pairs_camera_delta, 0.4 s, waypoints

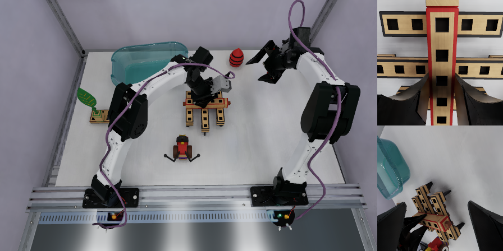R 271 -227 927, -42 -16 89, 65 63 42, 85. L 64 -95 941, 51 39 77, 2 89 -47, 31. Camera 872, -1 -48 -88

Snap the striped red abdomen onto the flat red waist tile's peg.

R: position x=+0 y=-34 z=+60 rotation rx=+25.6 ry=+12.4 rz=-19.5 grip=+1 | L: position x=+1 y=+2 z=+0 rotation rx=-0.4 ry=+0.1 rz=+0.0 grip=-14
